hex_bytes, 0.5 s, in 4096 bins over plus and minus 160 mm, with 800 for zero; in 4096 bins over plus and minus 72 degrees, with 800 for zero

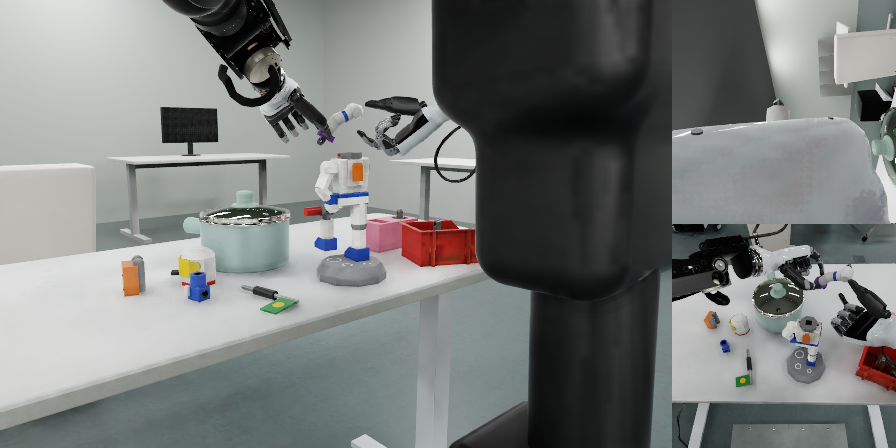R 51 -19 970, -75 -23 62, -26 97 4, 43, tips -68 128 182, -65 183 195, -65 125 142, -84 131 131, -103 137 119. L -19 5 980, 81 46 37, -34 -15 93, 26, tips 38 113 195, 42 173 210, 45 124 155, 66 127 146, 87 134 139. Camera 254, 0 18 98, 100 0 0

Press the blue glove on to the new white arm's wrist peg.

82080283A8367F785272C800800800800800800800800800800800800800800800800800800800800800FFF800800800800800800800800800800800800800800800
